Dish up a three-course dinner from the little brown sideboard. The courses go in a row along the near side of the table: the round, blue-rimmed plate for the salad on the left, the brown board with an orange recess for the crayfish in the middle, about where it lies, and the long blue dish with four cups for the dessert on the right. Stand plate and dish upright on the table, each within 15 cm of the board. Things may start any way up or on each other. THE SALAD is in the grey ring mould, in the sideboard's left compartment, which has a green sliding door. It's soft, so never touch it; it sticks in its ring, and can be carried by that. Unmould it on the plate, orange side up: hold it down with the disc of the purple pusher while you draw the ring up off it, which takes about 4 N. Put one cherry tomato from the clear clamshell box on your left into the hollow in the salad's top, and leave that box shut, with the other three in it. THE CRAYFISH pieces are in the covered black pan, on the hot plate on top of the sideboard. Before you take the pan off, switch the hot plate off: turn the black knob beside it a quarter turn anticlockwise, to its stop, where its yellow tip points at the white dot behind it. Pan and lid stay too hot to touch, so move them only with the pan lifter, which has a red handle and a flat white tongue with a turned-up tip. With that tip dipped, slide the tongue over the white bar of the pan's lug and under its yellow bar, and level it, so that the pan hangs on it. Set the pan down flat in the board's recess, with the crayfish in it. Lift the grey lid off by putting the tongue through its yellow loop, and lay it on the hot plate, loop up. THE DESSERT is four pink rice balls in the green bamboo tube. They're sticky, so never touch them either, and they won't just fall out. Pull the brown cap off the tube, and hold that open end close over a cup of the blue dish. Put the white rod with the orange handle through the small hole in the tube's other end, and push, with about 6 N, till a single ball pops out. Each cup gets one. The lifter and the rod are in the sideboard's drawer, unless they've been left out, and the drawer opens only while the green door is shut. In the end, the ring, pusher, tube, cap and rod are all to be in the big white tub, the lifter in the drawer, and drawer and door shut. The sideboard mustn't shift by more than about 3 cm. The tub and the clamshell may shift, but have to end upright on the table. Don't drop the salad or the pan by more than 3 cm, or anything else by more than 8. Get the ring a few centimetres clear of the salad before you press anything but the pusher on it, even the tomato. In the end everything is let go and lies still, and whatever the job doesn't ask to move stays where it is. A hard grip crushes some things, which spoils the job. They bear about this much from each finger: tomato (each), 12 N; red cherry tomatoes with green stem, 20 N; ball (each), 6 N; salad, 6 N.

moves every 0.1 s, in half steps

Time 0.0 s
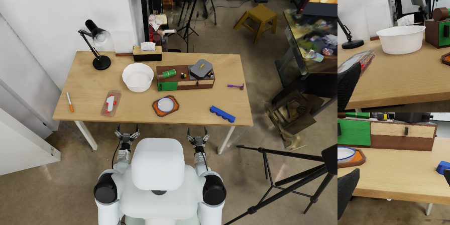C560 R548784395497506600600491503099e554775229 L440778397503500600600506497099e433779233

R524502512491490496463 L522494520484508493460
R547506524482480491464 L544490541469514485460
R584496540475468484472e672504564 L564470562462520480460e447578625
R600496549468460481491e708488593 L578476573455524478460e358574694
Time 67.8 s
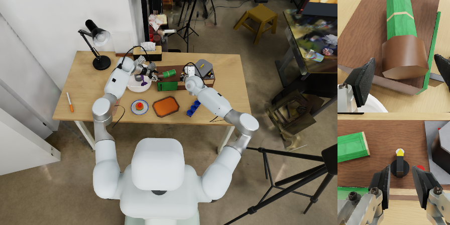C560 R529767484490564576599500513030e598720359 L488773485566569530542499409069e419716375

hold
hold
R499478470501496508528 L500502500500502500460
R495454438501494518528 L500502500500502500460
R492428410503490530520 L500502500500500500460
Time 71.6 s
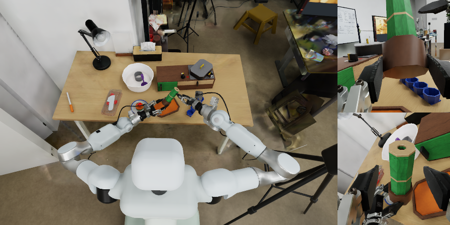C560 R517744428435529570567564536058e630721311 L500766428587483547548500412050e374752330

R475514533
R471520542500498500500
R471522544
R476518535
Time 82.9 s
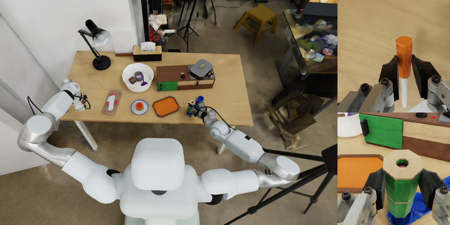C560 R539773432457537582589500546038e632722305 L361784435483593534411500455016e372675329

L635452494497498492490
L637452496496494489490
L630450497495488485490
L629450495494486481490
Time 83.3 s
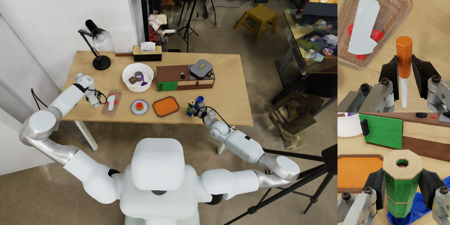C560 R539773432457537582589500546038e632722305 L388775433491595529415508448016e378667331

L628450497494484477490
L628450497491482475490
L626450498491480473490e518494519
L624448500491480473490e511502518
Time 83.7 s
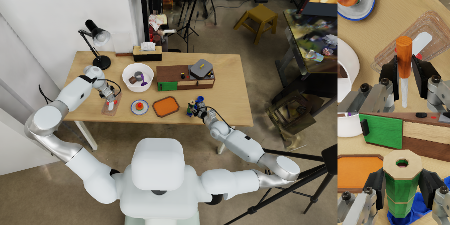C560 R539773432457537582589500546038e632722305 L415765432506597522426519435016e384663334

L626454500491480471490
L626454500491478471490
L626452498490476469490
L624452498490474467490e505510517
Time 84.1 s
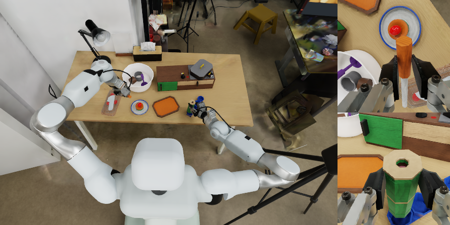C560 R539773432457537582589500546038e632722305 L442755431525595518445529422016e387662338

L624452498490472465490e499520518
L628454497487472462490
L625454496487472462490
L626454498487472464490
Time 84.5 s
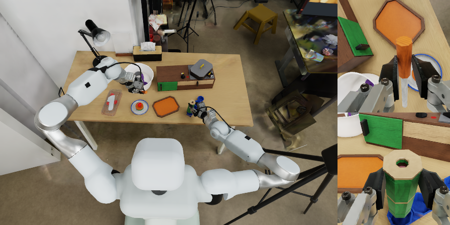C560 R539773432457537582589500546038e632722305 L468745431546587518473533410016e388665341

L629454493487472464490e495528519
L628456491487472462490e490536522
L630456489487474460490
L628458491487474462490
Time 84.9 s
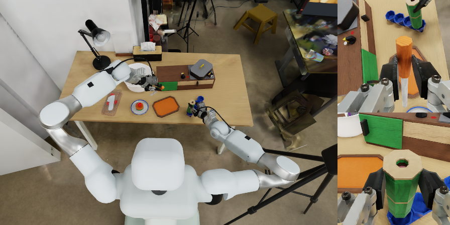C560 R539773432457537582589500546038e632722305 L494735431565573523502528404016e388671345

L630458489487472462490
L629458485487474462490e506540533
L629460485487474464490e513544538
L629460485487474464490
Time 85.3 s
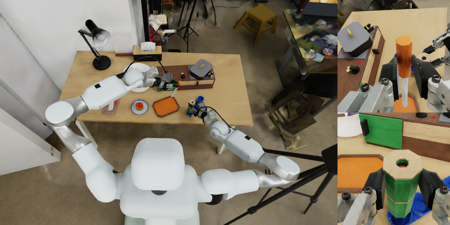C560 R539773432457537582589500546038e632722305 L520725431577555533530515406016e390677352

L617464483488478468490
L601468484491482471490
L576482490494486477490
L559498489495490483490
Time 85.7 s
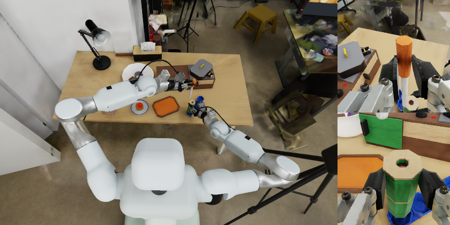C560 R539773432457537582589500546038e632722305 L538720430581542541544502410016e396681358

L533518494496494491490
L519530493
L506522497
L502510498e499514504
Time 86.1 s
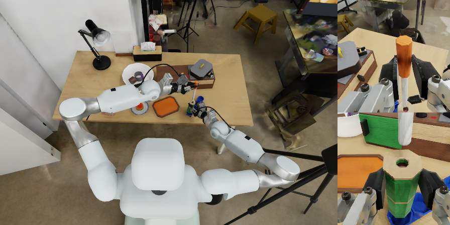C560 R539773432457537582589500546038e632722305 L541723429582540542546500411016e398684360

Le498510502
hold
hold
hold
R503500493 L506508487505500503490
